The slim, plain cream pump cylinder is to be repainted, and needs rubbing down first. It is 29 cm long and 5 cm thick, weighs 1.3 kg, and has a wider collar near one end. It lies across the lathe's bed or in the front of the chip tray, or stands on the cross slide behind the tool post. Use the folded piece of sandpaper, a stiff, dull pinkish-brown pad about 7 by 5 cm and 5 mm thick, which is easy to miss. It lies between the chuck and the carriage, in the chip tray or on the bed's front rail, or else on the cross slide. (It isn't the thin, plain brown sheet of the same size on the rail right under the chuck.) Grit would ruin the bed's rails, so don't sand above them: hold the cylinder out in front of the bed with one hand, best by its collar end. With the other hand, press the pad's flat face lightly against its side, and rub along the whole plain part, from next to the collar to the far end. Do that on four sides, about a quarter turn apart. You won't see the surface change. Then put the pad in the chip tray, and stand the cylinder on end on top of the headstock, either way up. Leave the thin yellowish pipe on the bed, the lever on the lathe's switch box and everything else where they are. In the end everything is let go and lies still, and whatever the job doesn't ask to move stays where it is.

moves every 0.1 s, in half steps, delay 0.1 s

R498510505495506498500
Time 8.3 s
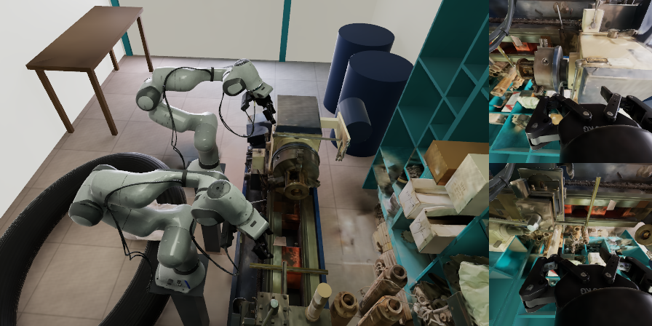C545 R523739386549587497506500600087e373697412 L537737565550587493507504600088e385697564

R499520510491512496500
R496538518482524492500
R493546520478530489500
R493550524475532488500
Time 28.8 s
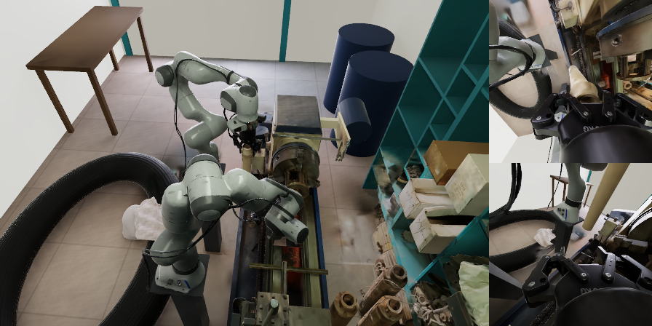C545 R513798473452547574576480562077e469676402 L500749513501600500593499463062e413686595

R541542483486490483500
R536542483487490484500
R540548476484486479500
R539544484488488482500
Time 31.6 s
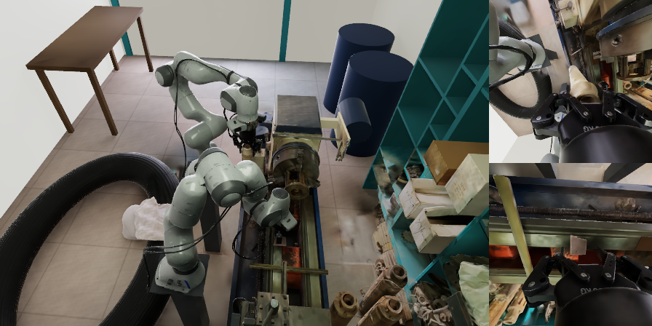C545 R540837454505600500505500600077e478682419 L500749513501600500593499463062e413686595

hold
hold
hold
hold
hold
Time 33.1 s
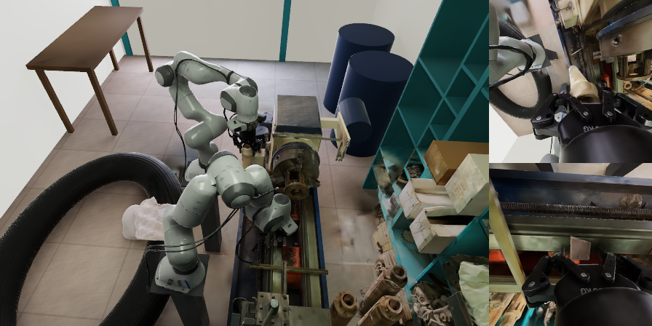C545 R542847454505600500505500600077e486689422 L500749513501600500593499463062e413686595

R501514502
R503516501
R502512499
R503506501500502500460
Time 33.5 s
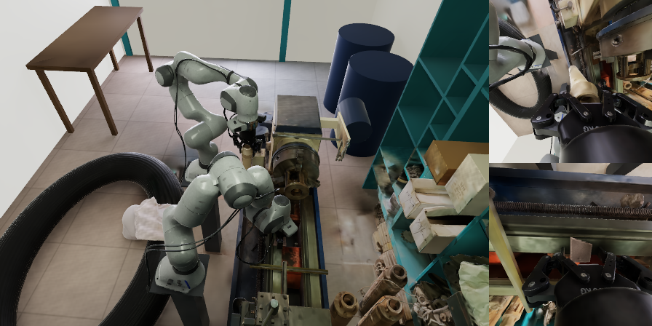C545 R542850455505600500505500600077e487690423 L500749513501600500593499463062e413686595

R502500499500502500460
R500500500500500500460
R495500498500500500460
R495504498500500500460
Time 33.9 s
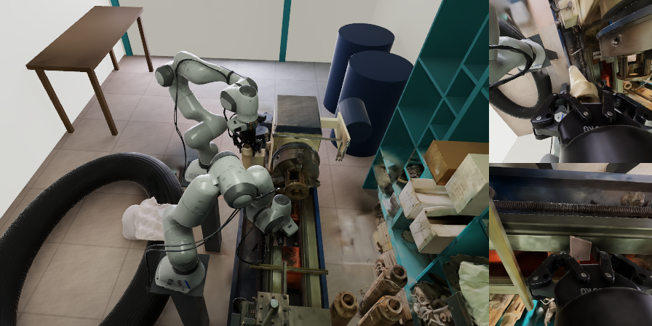C545 R543848455505600500506500600053e487690423 L500749513501600500593499463062e413686595

R493500499500500500460
R493500499500500500460
R493500499500500500460
R496500497
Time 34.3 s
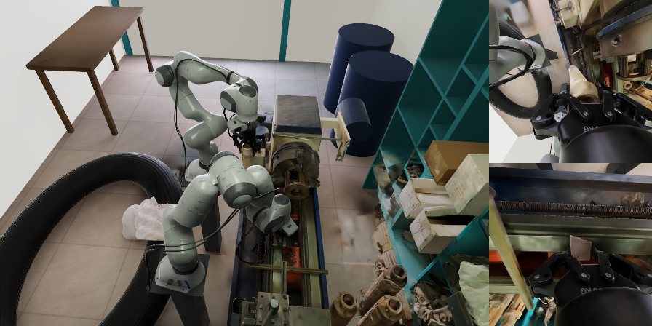C545 R543848455505600500506500600049e487690423 L500749513501600500593499463062e413686595

hold
hold
hold
hold
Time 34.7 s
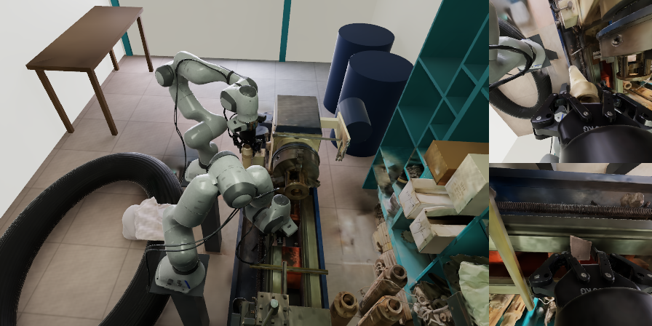C545 R543848454505600500506500600049e486689423 L500749513501600500593499463062e413686596

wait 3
R498482501 L500500500500512500490
R498464501 L500500500498524501490
R493438504501504506490 L500500500498530501490
R488428504503506510490 L500500500498532501490
R491442505503506510490 L500500500500524500490
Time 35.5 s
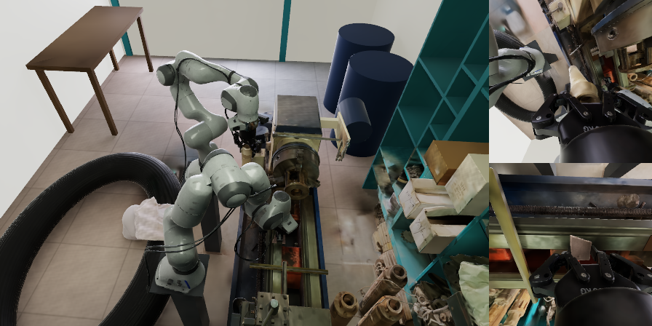C545 R542840455504600500508500600049e481685420 L500749513500600499585500447062e415687597

R482450510506512515490 L501500502500526500490
R474450519509520525490 L501500502500534500490
R475436520512522530490 L500500500499536498490
R475432520512522530490 L498500501497538499490
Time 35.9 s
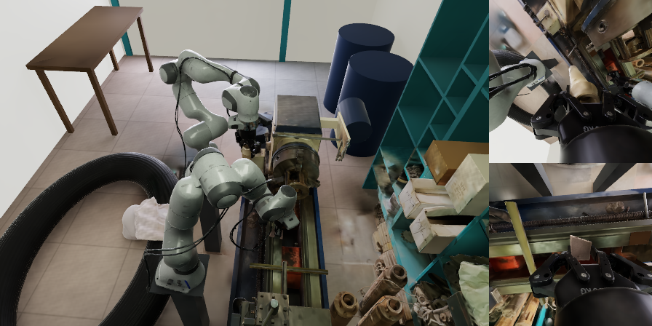C545 R537829456491599504520498598049e474679416 L501749513500600500571500429062e418687600

R471440522512522530490 L498500501497538499490
R473442521511520528490 L499502503498536501490
R477442521514520526490 L500502500500538500490
R476446520520520525490 L499500498500538500490
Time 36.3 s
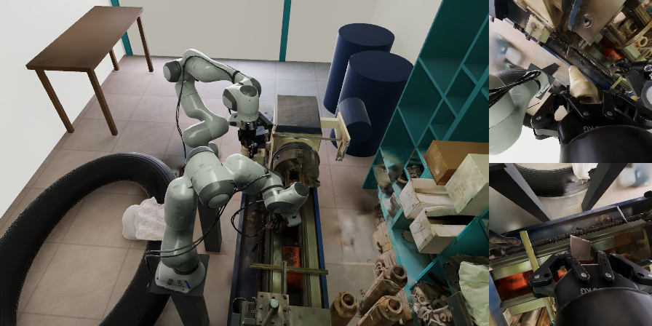C545 R532817460472595514537497593049e469676413 L501749513500600499548499412062e422688604

R476452520522520524490 L500498500500538500490
R476454520524520523490 L498500501497538499490
R478452523524520523490 L498500501497538499490
R477452521524522523490 L498502501497538499490
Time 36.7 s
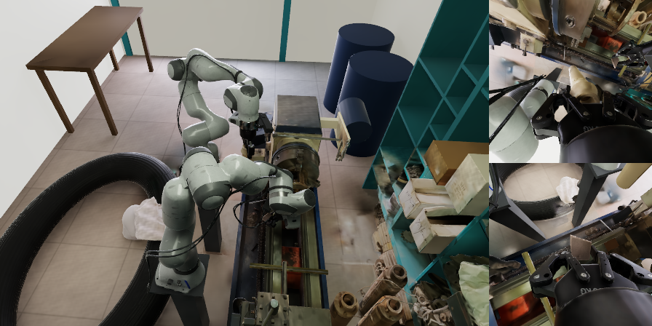C545 R526808463459585533552492585049e466675411 L501749513500600498521498402062e426689607

R478452519523520522490 L500502500500538500490
R478452519523520522490 L499502498500538500490
R476452520523520522490 L499500498500536500490
R478454519523520522490 L497498499497536499490
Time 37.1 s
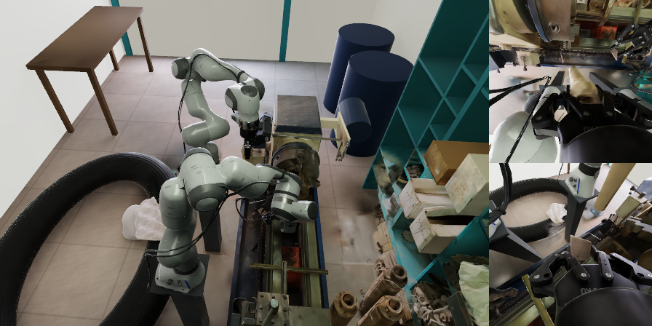C545 R522798466452571552566490574049e464674409 L501749513499600498493498400062e431690611

R479454520523520522490 L498500501498538501490
R480452522523522522490 L497500499498538501490
R480446534525520521490 L499502498500534500490
R476442545526518518490 L498500496499528498490
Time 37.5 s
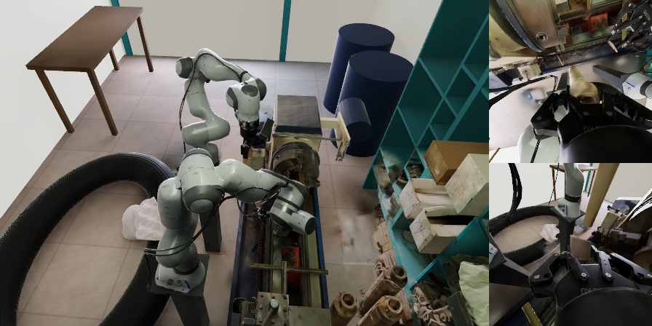C545 R517789470451553570579492561049e462673408 L501749514498600498467498406062e435692614

R485460535517510511490 L497500499499518498490
R487462534515510510490
R486452546518512513490
R484452545520512512490
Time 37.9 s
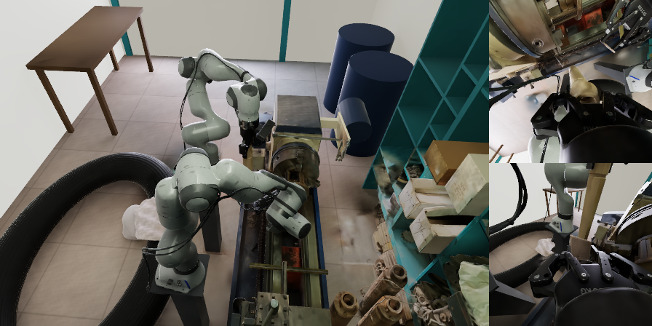C545 R513781478453537580585494553049e459672408 L501749514499600498457498410062e438693615

R484454545517512511490 Le518506508
R484448550519514515490 Le519508510
R484454545517512511490
R482456546517512511490
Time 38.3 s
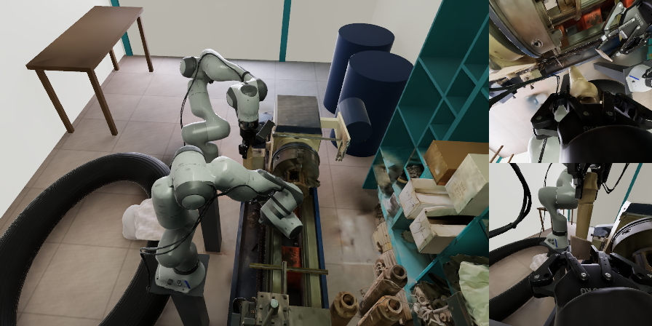C545 R509771487458522588590497544049e456671409 L500749513499600498457497410062e439694616

R485454547518512513490
R485458544517510511490
R487472539512508505490
R491480534507504501490
